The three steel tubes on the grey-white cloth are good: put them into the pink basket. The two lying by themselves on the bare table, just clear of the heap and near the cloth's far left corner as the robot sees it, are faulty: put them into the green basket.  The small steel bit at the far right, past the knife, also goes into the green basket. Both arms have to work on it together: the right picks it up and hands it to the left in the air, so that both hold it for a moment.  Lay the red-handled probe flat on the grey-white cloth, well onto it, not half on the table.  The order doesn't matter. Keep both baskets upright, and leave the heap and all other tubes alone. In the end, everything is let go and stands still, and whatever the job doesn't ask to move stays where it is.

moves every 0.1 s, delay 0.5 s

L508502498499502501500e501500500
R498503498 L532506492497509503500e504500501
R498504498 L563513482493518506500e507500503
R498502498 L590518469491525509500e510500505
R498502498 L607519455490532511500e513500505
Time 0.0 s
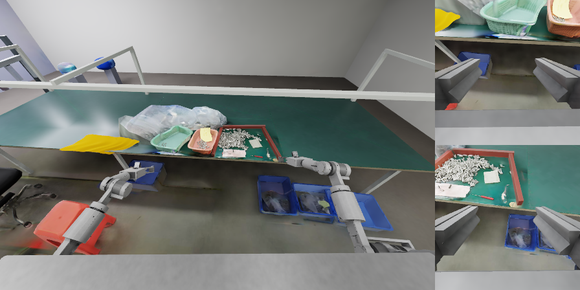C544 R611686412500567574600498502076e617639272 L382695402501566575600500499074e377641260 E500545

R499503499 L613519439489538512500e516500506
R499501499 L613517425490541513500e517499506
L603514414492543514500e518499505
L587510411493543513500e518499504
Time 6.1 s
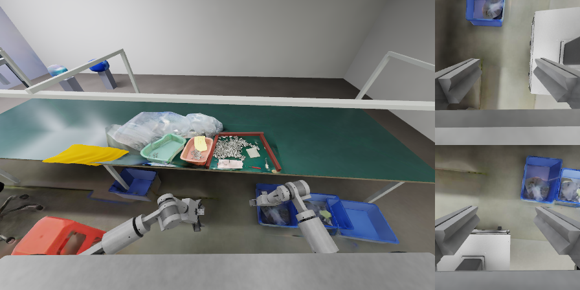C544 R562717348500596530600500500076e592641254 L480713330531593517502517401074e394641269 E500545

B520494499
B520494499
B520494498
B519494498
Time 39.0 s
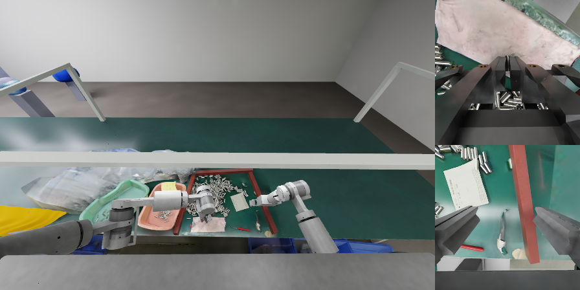C545 R563715343500596530600500501076e594638248 L485735328500600500410500457006e420621299 E500545

L497490500507501496500
L493492498509502495500e465508500
L494492498511502493500e461509497
L494497499506501496500
L497500499
hold
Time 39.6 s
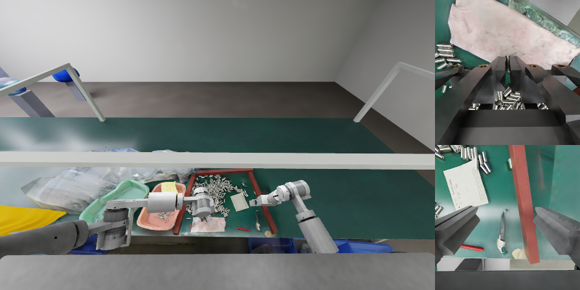C545 R563715343500596530600500501076e593638248 L486731328504600506410506457006e414623299 E500545

hold
hold
L494496500500499501500e496502497
L477485503501495501500e482508488
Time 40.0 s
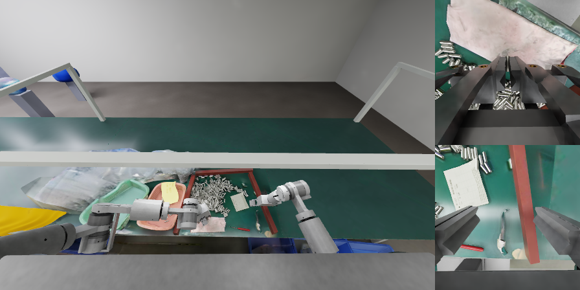C545 R563715343500596530600500501076e593638248 L482729327510598516410516460006e402626297 E500545

L452472510502488502500e466514477
L425463517503482504500e457516469
L409460522504479506500e456513466
L409464520505480507500e462509469
L438478510503487505500e476505479
L473492503501494502500e489502491
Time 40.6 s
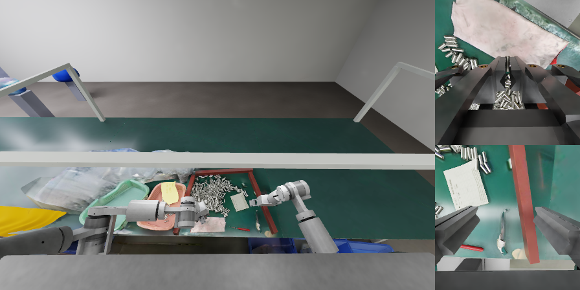C545 R563715343500596530600500501076e593638248 L477723329509598518412516455006e397628294 E500545

L495499500
hold
hold
hold
